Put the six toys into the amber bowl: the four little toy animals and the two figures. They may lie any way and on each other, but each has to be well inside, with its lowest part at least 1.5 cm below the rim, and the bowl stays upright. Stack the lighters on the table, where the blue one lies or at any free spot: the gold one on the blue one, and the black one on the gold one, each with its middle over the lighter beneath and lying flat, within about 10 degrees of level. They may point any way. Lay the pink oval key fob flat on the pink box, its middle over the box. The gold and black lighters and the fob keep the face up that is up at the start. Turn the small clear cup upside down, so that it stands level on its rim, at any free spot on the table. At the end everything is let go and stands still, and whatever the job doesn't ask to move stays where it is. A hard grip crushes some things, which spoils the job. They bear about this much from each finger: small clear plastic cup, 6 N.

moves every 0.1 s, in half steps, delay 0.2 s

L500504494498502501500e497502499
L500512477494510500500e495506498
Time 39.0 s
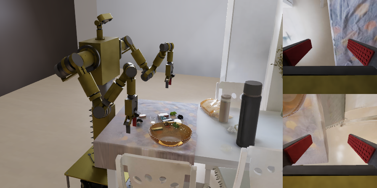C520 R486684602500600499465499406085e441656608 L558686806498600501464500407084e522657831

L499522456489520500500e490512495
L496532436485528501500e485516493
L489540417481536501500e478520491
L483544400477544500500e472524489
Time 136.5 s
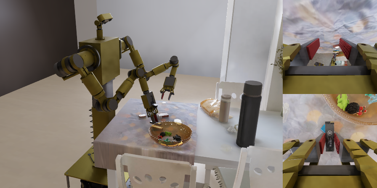C520 R524703670530593480445499416023e453659641 L550701776470564429592499461052e507665817

hold
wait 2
R507506495
R511512490
R513514489
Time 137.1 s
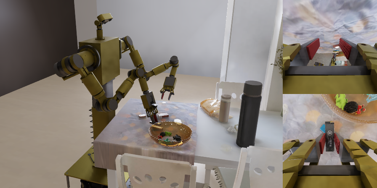C520 R524703670529593480445499416023e453659642 L550701776470564429592499461052e507665817

R514516491
R508510493
R504506494e492508507
R503504497500500500515e493508509
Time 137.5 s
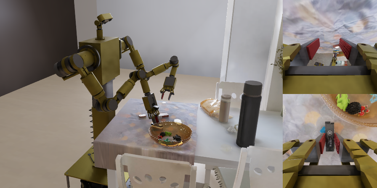C520 R527706668529593480445499416023e452659641 L550701776470564429592499461052e507665817

R500504500502502499515
R500500500500500500511
hold
hold
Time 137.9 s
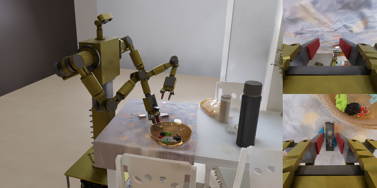C520 R527707667529593480445499417036e452660641 L550701776470564429592499461052e507665817

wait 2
R499492503
R497484503
R497470503500500500540
R497456503500500500540
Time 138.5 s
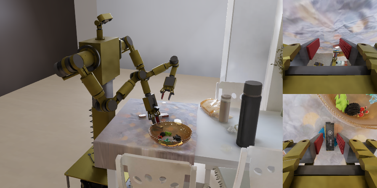C520 R527705668529593479445499417036e453659642 L550701776470564429592499461052e507665817

R499452503500500500536
R501454502501500502517
R501474502501500502506
R503494501
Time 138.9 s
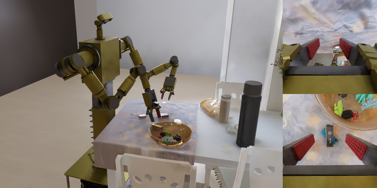C520 R526696668528594479445498417081e455656643 L550701776470564429592499461052e507665817

hold
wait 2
R497490491501500502500e506492487
R489468470501500508500e522472462
R483448453502498510500e531454446
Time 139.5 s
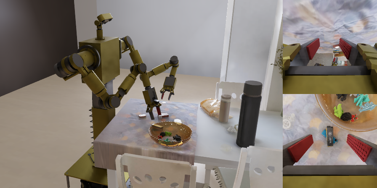C520 R526694668528594481446499416082e458653642 L550701776470564429592499461052e507665817

R488452460500498506500e524462455
R498478482e510482481
R502494495
hold
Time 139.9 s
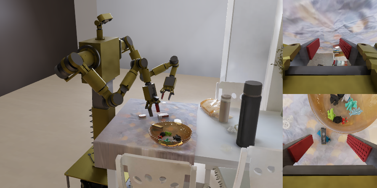C520 R523686661523596481446496416082e462647636 L550701776470564429592499461052e507665817

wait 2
L499500498502500499500e501500497
L498500490504504501500e501498497
L495500481506508500500e505498496
L490502474509512497500e504498492
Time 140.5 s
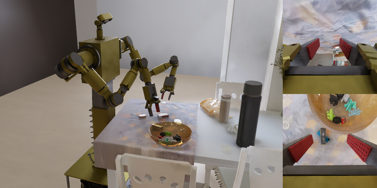C520 R523686661523596481446496416082e462647635 L549701776469565430592500460052e507664816

L487502464511516496500e505496490
L482502457513518495500e506494487
L478502451514522493500e505494485
L476502445516524492500e506492483
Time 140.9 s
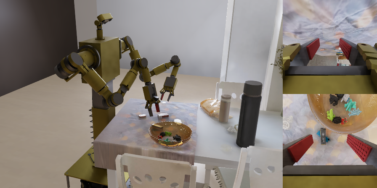C520 R523686661523596481446496416082e462647635 L547701768464571440587502450052e509664814

L470502441517524489500e507492478
L462502437519528487500e506492476
L460502436518528485500e508490474
L455502435517528483500e505490473
